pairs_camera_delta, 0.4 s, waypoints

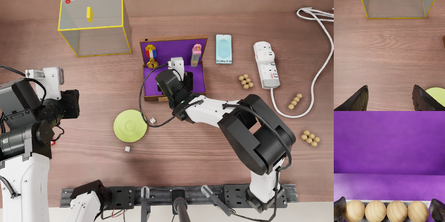R 26 -140 806, -4 -60 80, 100 -6 0, 79. L -281 -48 602, -3 -45 89, 100 -5 0, 43. Camera 785, -1 -30 -95

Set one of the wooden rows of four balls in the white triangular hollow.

R: position x=+0 y=-1 z=+1 rotation rx=+0.4 ry=+0.4 rz=-0.2 grip=+18 | L: position x=+0 y=+0 z=+0 grip=+1
